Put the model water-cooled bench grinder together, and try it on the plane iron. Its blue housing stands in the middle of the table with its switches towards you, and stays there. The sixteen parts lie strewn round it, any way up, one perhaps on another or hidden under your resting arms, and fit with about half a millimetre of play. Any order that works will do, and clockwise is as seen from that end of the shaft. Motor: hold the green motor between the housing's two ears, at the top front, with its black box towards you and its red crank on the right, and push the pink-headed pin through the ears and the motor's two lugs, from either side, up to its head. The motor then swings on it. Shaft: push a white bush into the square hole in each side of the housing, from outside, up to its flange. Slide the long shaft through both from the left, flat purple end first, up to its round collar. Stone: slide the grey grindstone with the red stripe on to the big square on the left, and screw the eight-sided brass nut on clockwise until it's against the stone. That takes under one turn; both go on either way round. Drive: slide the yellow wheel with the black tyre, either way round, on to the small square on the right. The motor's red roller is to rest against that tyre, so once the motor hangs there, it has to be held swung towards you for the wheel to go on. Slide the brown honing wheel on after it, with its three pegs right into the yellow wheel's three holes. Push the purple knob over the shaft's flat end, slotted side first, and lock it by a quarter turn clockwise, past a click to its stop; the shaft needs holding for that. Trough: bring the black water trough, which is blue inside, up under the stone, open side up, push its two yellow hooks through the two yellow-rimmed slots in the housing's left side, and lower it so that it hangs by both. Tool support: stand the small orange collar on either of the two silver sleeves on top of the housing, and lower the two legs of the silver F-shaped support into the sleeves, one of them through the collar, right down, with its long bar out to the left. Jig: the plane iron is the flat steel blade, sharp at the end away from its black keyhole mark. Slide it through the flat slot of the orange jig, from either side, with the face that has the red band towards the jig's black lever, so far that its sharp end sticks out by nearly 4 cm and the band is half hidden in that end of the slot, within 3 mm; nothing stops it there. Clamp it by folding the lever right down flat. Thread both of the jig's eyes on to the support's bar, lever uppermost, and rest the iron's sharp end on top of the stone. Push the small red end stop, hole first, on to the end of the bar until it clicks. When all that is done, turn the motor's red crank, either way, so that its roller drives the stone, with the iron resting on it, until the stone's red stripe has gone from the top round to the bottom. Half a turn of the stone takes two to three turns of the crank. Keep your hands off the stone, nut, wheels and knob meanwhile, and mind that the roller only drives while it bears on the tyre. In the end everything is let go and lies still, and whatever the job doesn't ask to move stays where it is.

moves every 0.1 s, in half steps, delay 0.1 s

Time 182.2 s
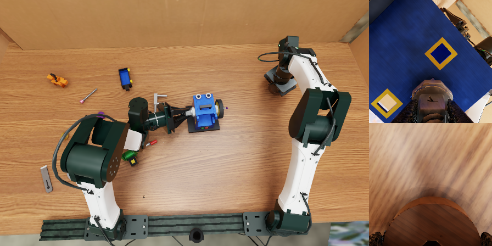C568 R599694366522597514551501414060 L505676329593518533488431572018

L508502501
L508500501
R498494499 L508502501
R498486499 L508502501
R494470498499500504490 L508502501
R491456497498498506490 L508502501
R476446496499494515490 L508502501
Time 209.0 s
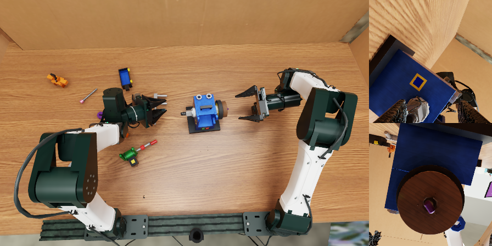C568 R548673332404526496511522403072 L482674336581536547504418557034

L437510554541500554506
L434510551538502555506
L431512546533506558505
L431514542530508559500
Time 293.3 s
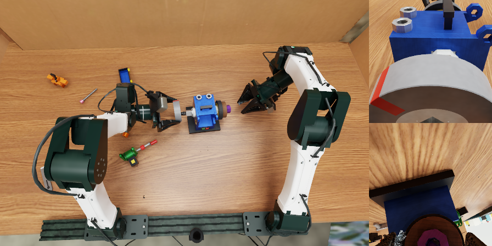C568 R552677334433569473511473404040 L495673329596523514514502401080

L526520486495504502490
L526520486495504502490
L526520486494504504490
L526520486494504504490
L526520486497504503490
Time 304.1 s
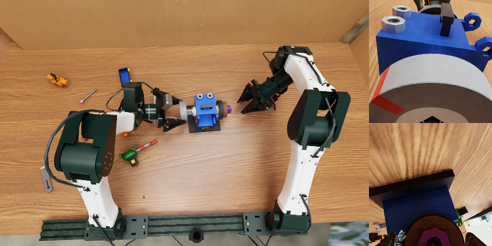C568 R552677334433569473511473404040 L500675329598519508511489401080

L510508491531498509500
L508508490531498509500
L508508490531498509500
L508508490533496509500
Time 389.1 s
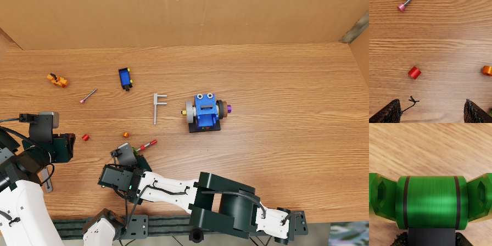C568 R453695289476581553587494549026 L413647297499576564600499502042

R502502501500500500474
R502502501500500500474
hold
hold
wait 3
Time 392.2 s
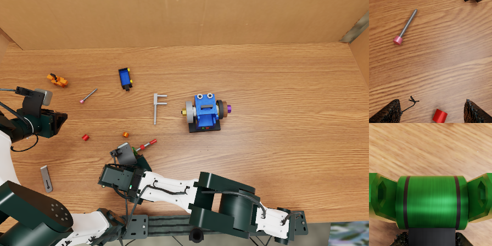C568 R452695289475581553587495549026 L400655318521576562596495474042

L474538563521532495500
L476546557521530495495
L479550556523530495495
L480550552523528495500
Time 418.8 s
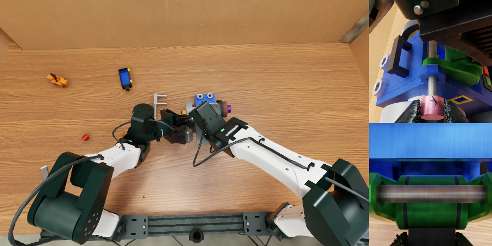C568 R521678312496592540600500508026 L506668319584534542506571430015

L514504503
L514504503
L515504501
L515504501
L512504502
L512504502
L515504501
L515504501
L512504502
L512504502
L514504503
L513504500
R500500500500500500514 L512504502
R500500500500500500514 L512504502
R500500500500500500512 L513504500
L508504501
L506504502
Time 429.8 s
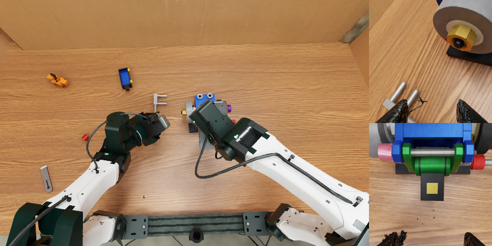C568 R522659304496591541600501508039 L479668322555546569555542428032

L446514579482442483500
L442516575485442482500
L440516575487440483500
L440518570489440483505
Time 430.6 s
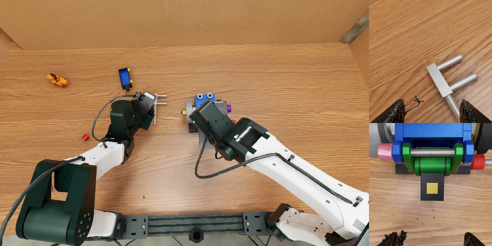C568 R522659304496591541600501508039 L465676340524552582589521461036

L434520558498438480500
L431522552500438481500
L431524548500440481500
L447514537503454486500
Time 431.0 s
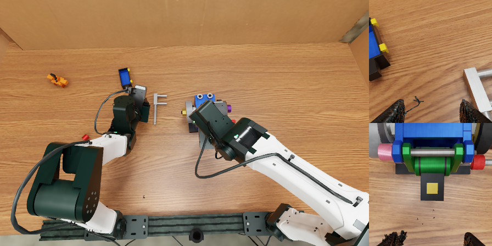C568 R522659304496591541600501508039 L457681347506553585598512485036

L451512532505456487500
L455510531506460489500
L456514529504460489500
L462512523503468492500
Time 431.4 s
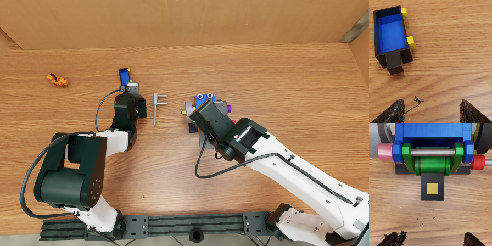C568 R522659304496591541600501508039 L452683350496552585600506502036

L467508522504470493500
L469506521506474496500
L469506521506474496500
L470508519504476495500
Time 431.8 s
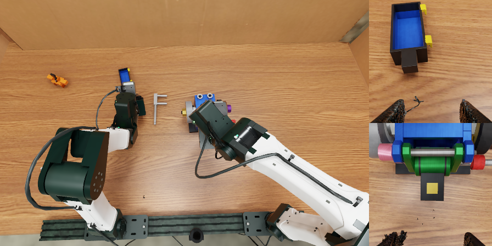C568 R522659304496591541600501508039 L448685351487552585599502514036

L473506518503478497500
L475506519505478498500
L477506517505480498500
L480506516503482499500
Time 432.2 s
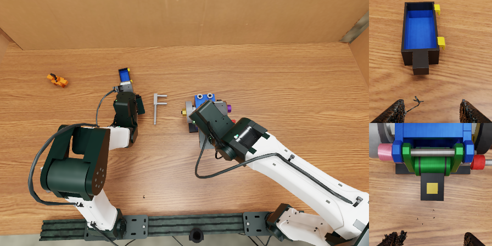C568 R522659304496591541600501508039 L446686352483551584598499520036

L483504513502486501500
L487500514502488501500
L488504511502490501500
L488504511501492503500
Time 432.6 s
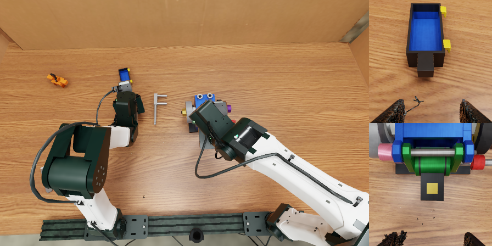C568 R522659304496591541600501508039 L445686353480551584597498524036

L488504511501492503500
L490502509501494503500
L494498506
L497498503
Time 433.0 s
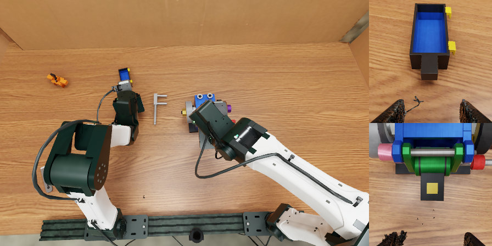C568 R522659304496591541600501508039 L444687354478550584596499527036

hold
hold
hold
hold
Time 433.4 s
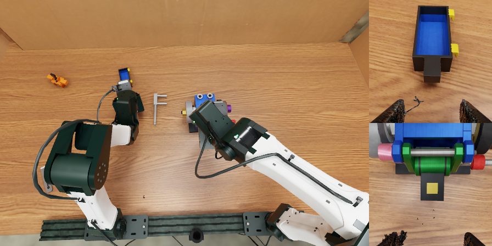C568 R522659304496591541600501508039 L443686354477550583596499528036

L496510518
L491516533
L488522536
L494514523
L500512519
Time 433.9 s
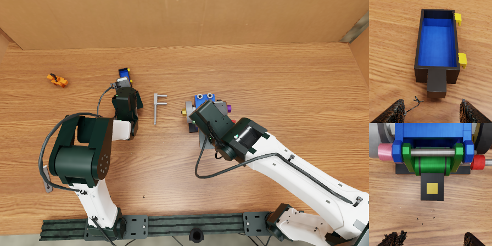C568 R522659304496591541600501508039 L441689359475550583595499530036

L504510520
L502512520
L504510512497506501500
L505510510497506501500
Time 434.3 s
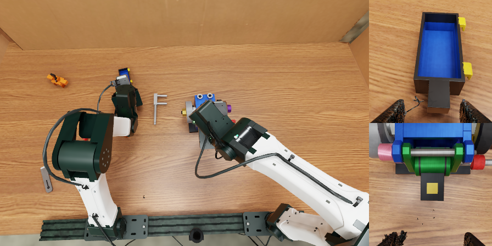C568 R522659304496591541600501508039 L440690362474549583595498530036

L504510512497506501500
L504512514497506501500
L502514513497506501500
L503512510497506501500
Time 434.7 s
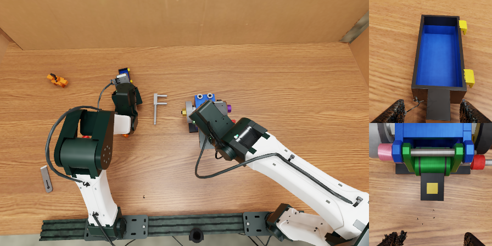C568 R522659304496591541600501508039 L439691364474549583595499531036

L505508504497506501500
L508504503498506499500
L508502503498506499500
L508504501498506499500
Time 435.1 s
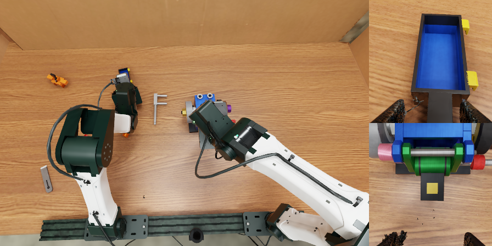C568 R522659304496591541600501508039 L439692365474549583595499531036

L506506500498506499500
L506506500
L504504499
L503502499
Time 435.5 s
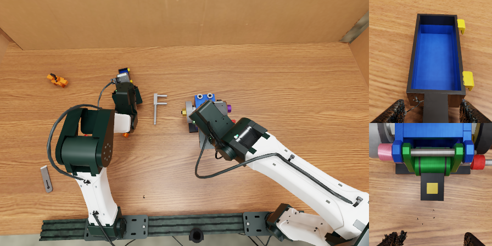C568 R522659304496591541600501508039 L439692365476549584596498529036

hold
hold
hold
hold
L499500497499500502464
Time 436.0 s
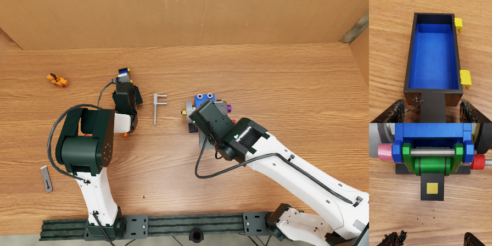C568 R522659304496591541600501508039 L440692365477550584596499528036

L499500497499500502464
L499502497500500500485
L501502498500500500485
L501502498500500500485
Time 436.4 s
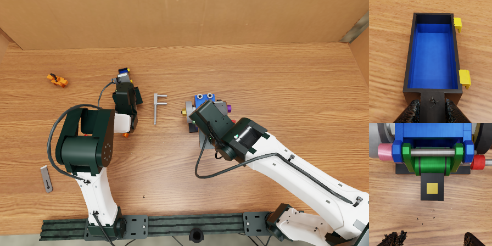C568 R522659304496591541600500509039 L440692365477550584596499528016

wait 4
R513498506 L501494498
R525496515501502503500 L500488500
R549490523505502504500 L510474497
R570482530509504505500 L520460492
R565490520508502503500 L522456493
R567496515508498503500 L531446483503502499490
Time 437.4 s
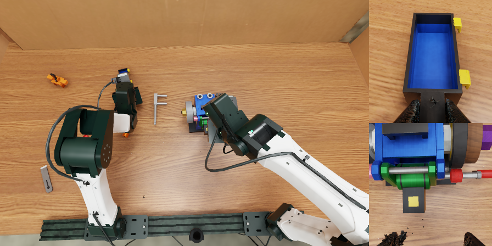C568 R529656308495589544600503505039 L440692365477551583596500527016

R571500514508498501500 L541440474
R584496514508498501500 L549430468
R558498509506496500500 L535438478507498498490
R560500504507496498500 L537444466505498498490
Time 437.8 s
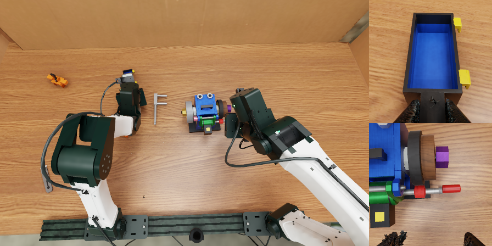C568 R541653312494586551600505503039 L446687361479552583597500524016

R567502502510496497500 L544450452
R583498503512500496500 L556448441503500497490
R559500501510498497500 L544450458508498496490
R550504496508496496500 L535452455508498496490
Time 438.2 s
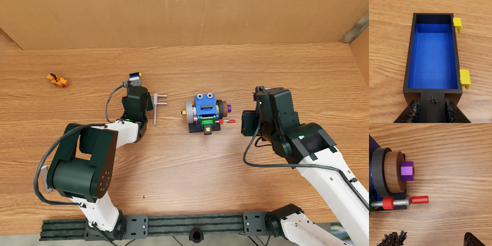C568 R552650314496582557600504501039 L455683354482554582598500521016

R549508493506496496500 L535458442505496498490
R558506492508498494500 L544456428503498499490
R540506495506496496500 L535458448507498498490
R528510493504496495500 L530462449508496496490
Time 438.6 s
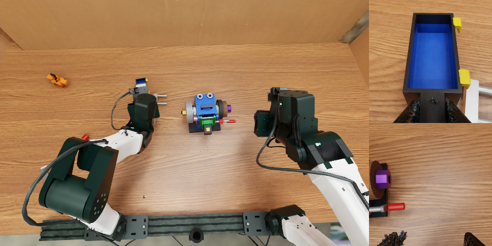C568 R560648314498579562600502500039 L461681346484555582598500519016

R521514495 L530474438505496498490
R523514493501498496500 L538474426505498498490
R516514495 L545484431507500498490
R508514494 L547496436507500498490
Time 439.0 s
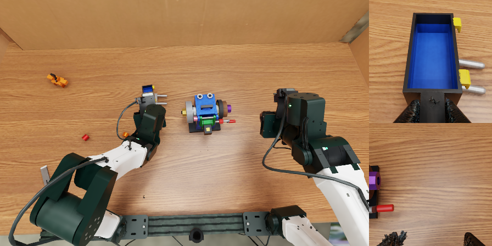C568 R564647313499577564600500501039 L468678335487554583599499516016

R506516496 L543506443507498498490
R506516496 L545510450510498497490
R506516496 L547516457511498498490
R505516498 L547530455507498498490
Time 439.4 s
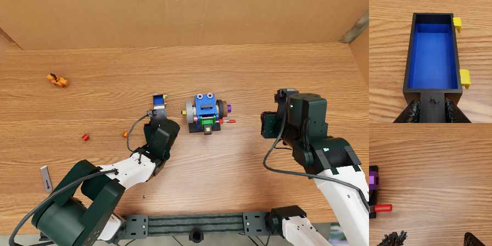C568 R565647313499576564600499502039 L478681326492553585599498511016

R503512497 L527532465
R501508498 L521526469504494501490
R500504500 L524516474506494500490
L527518471506498502490
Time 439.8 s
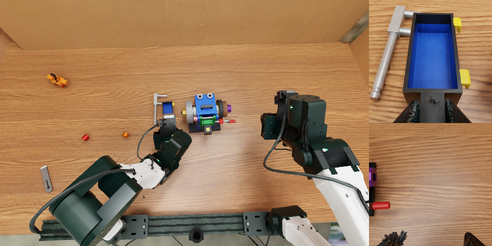C568 R565649313499577564600499502039 L486686321494552585600498508016

L521516476
L510508482504494501490
L508504488504494501490
L511498493504494499490
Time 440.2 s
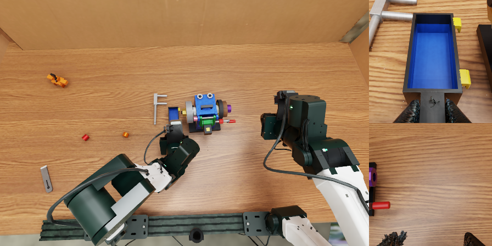C568 R565649313499577564600500502039 L490689317495551586600499506016

L513498494504496499490
L516494497504496499490
L520492498507496498490
L516490501507494498490
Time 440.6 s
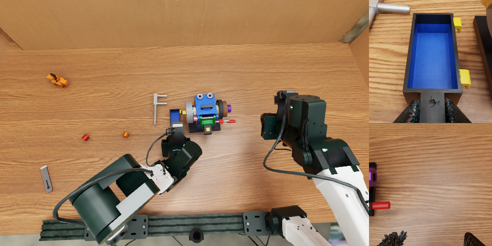C568 R565649313499577564600500502039 L492691316495552585600499506016

L516488503507494498490
L517484506507494498490
L513484506504496499490
L509488505504496499490
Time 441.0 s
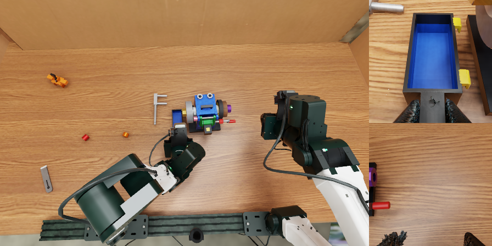C568 R565649313499577564600500502039 L494691315495551586600499506016

L507488504504496499490
L505488504504496499490
L505486504504496499490
L507486504504496499490
L505488504505496498490
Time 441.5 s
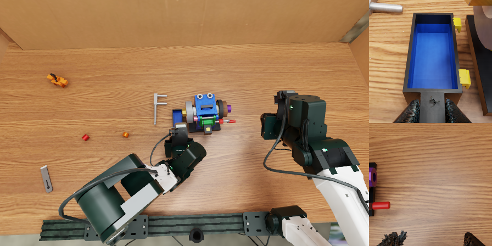C568 R565649313499577564600500502039 L494691316495551586600499507016

L503490503
L500496500
hold
hold
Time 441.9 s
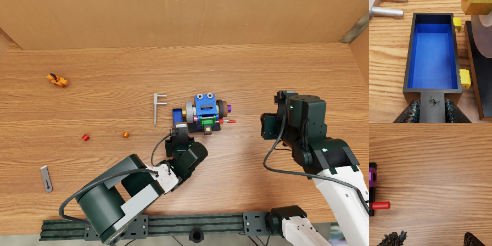C568 R565649313499577564600500502039 L495690316494550587600498508016

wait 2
L499496504
L496492505501498498490
L496492505
L499492504
L497494501
L497494501
L497494501
L497494503
L497494501
L499492502
L499494502
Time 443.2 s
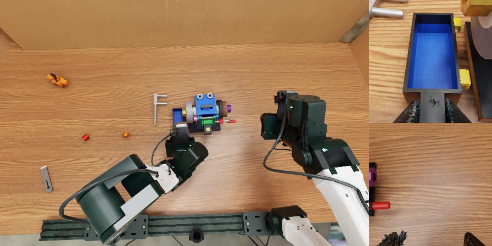C568 R565649313499577564600500502039 L495690316494549587600498509016

L499494502
hold
hold
hold
